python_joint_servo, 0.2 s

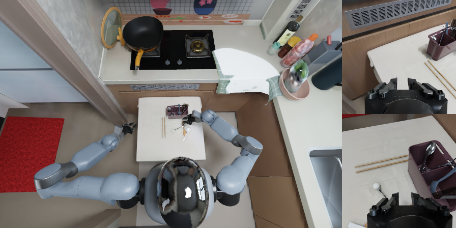R joints -19 50 -40 74 24 -17 -38, 489 -91 105, 16 57 -81, 96 -28 0, 25. L joints 8 -7 67 -108 -71 3 -4, 437 300 215, 62 -35 -71, -49 -87 0, 23. Camera 64 31 1416, 35 -2 -94, -3 -100 1
right.servo_j([-0.340, 0.864, -0.706, 1.288, 0.424, -0.303, -0.657])
right.gripper.move(0.025)
left.servo_j([0.148, -0.125, 1.174, -1.879, -1.232, 0.050, -0.067])
left.gripper.move(0.023)

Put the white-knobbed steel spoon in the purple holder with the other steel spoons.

right.servo_j([-0.261, 0.901, -0.785, 1.213, 0.326, -0.253, -0.777])
right.gripper.move(0.026)
left.gripper.move(0.024)
